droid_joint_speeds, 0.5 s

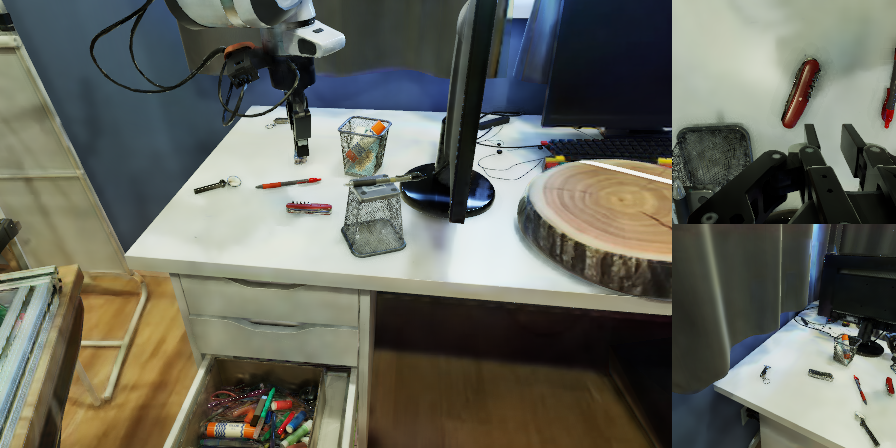R joints 34 32 9 -112 -12 145 54, 467 418 134, 5 -1 -100, 4 100 0, 24. Camera 332 -324 478, 21 80 -56, 96 -27 -2

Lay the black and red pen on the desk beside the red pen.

[-0.15, -0.15, -0.03, -0.12, 0.01, 0.02, -0.19, 0.72]
